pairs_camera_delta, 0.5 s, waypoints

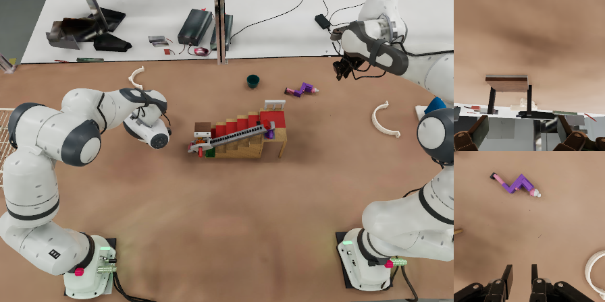R 461 -300 1170, 0 45 89, 93 -33 16, 27. L -373 -201 1375, -36 -46 81, -90 41 -17, 85. Camera 1206, -1 -44 -90

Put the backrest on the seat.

R: position x=+0 y=+0 z=+0 grip=-1 | L: position x=-8 y=+1 z=+9 rotation rx=-0.1 ry=-0.7 rz=+0.3 grip=+1
